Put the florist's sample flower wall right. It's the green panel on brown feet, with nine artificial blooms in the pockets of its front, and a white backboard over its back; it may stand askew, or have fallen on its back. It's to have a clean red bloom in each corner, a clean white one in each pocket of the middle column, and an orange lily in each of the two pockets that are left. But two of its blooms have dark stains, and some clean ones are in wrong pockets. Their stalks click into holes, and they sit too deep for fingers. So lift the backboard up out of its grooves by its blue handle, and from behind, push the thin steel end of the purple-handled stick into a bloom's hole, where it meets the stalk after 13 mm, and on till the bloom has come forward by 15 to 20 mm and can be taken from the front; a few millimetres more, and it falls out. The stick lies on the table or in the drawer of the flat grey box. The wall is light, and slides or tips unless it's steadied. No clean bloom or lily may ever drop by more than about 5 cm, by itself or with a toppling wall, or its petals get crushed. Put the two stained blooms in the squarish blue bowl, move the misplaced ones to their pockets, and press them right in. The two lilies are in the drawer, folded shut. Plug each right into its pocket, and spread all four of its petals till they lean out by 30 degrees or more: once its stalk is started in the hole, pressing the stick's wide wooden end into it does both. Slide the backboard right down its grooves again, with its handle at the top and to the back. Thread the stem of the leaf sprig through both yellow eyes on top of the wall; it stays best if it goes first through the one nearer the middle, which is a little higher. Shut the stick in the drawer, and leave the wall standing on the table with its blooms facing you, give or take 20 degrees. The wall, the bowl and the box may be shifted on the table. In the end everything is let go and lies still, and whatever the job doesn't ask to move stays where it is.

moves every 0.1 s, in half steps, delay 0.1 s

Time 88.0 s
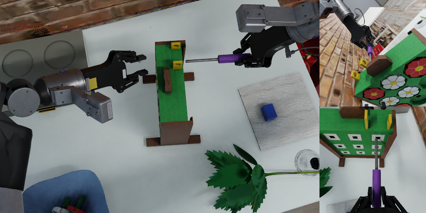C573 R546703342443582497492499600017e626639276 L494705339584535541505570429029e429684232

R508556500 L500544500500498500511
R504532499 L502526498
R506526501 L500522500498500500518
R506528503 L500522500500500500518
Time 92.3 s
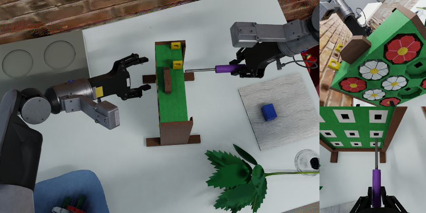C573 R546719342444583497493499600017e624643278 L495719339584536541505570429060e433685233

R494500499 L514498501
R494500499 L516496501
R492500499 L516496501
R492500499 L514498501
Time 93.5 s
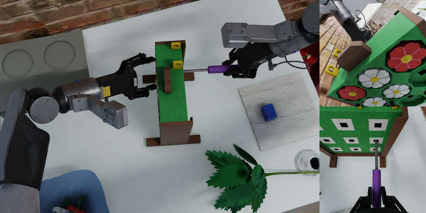C573 R541719342444583497494499600017e622643279 L499719339584536541505570429060e434686233

R488498500
R486498499
R486500499
R486498499
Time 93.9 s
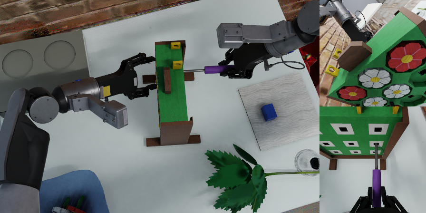C573 R539719341444583497494499600017e621644280 L499719339584536541505570429060e434686233

R484498499
R484498499
R482498499
R484498497
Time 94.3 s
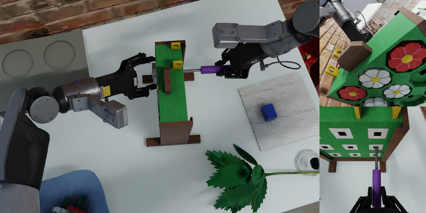C573 R537719342444583497494499600017e620644281 L499719339584536541505570429061e434686233

R490498498
R494498499
R494498499
R496498499
R496498499
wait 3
R500502500 L500500500500500500474
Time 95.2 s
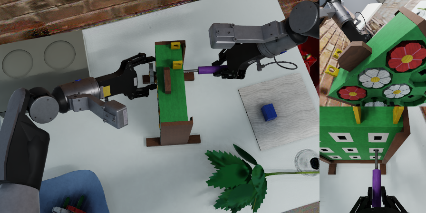C573 R536719341444583497494499600017e620644281 L499719339584536541505570429061e434686233

R504506501 L500500500500500500474
R504506499 L500500500500500498484
R504504501 L500500500500500498487
R504504501 L500500500500500500487
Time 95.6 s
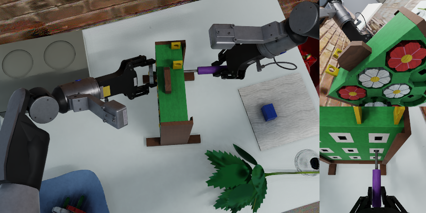C573 R536719341444582497493499600017e620645281 L499719340584535541505570429048e434686233

R504504501 L500500500500500500487
R504502501
R504502501
R504504501
R504504501
R504502501
R504502501
R504504501
R504504501
R504502501
R504502501
R504504501
R504504501
R504502501
R504502501
R504504501
R504504501
R504502501
R504502501
R504504501
R504504501
R504502501
R504504501 L498500500
R504504501 L496500499
R504504501 L478500498
R504504501 L462500497
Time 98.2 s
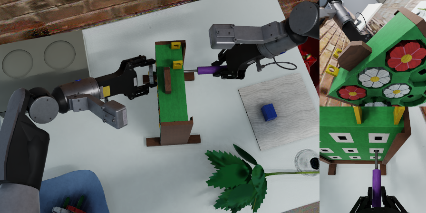C573 R535720341443582497493499600017e620645281 L499719339584535541505570429048e434686233

R504504501 L449500499
R504504501 L445500500
R520502502 L468522478
R536500503 L492544458
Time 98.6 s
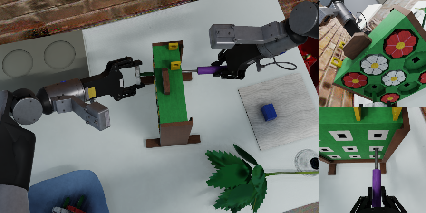C573 R536720341443582497493499600017e620645281 L491719338584534541506571430048e431685232

R542500504 L506552448
R540498503 L506550448
R542498504 L506550448
R540500503 L507548450
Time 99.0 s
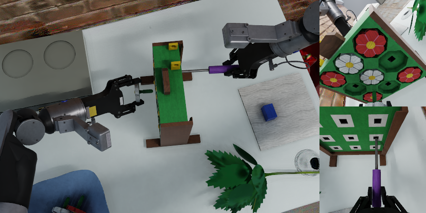C573 R543720342444583497493499600017e622644279 L491728329584535542506571430048e430688225

R524518480 L504528470
R510530459 L500510488
R503532452
R503518472
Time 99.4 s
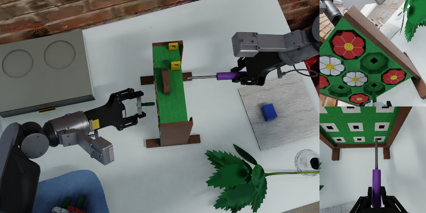C573 R547723338444583498494499600017e625643275 L492733324584535541506570429048e430690221

R502514476
R502514476
R503514474
R502510480
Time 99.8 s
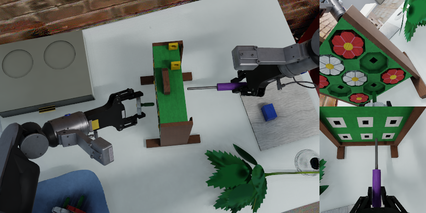C573 R548727333444583497494499600017e627643273 L492733324584535541506570429048e430690220

R501508484
R501508486
R500506488
R500506488
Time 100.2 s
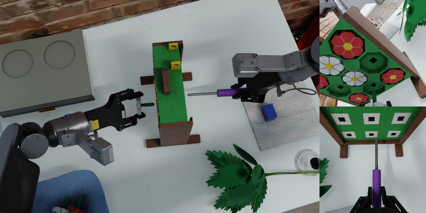C573 R548729330444583497494499600017e628643272 L492733324584535541505570429048e430690220

R500506488
R500504490
R499500494
hold
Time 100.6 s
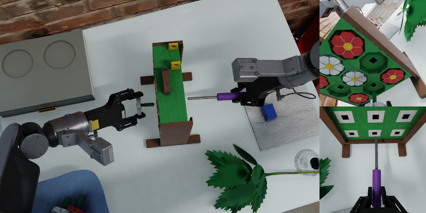C573 R548730329444583497493499600017e629643271 L492733324584535541505570429048e430690220

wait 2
R496498497 L506500501
R494498499 L510500500
R492500499 L514498499
R490500498 L514498499
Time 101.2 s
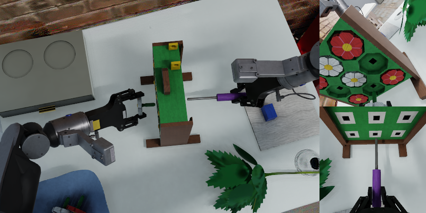C573 R548730328444583497494499600017e629643271 L493733324584535541505570429048e430690220

R486500497 L512498500
R484500497 L510500502
R487498495 L508500501
R486498497 L508500501
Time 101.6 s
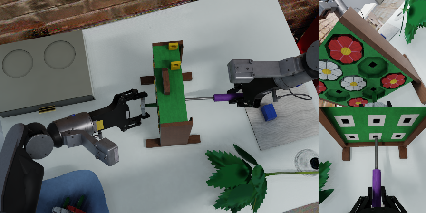C573 R546730328444583497494499600017e628643272 L494733324584535541505571429048e431690220

R486498497 L508500501
R486498497 L508498501
R492498500 L510498502
R496498501 L510498502
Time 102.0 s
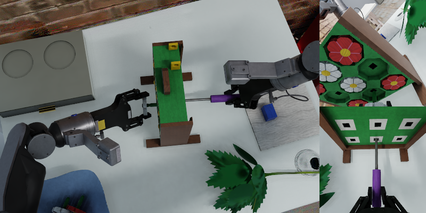C573 R544730327444583497494499600017e628643272 L495733324584535541505570429048e431690220

L514498501
L514500501
L516500501
L518500501
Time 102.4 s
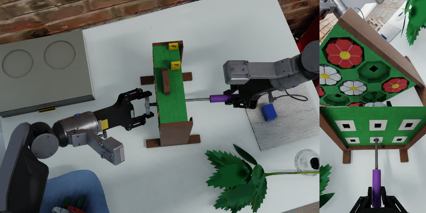C573 R544730327444583497493499600017e628644272 L497733325584535542505571429048e432691220

L518500501
L516498501
L513498498
L506500499
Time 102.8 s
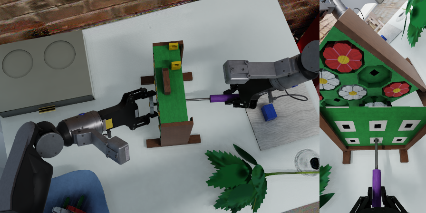C573 R544730327444583497493499600017e628644272 L500733325584535542505570429048e433691221

L506500499
L506498499
L504498499
L504500499
L506500499
L506498499
L504498499500500500514
L504500499500500500511
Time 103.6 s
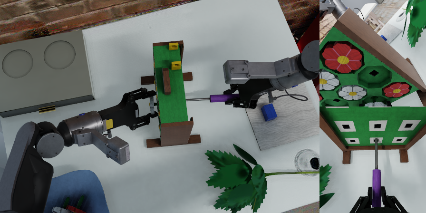C573 R544730328444583497493499600017e628644272 L500733325584535542505570429049e433691221

L504498499500500498508
L504496501
L504496501
L504498501
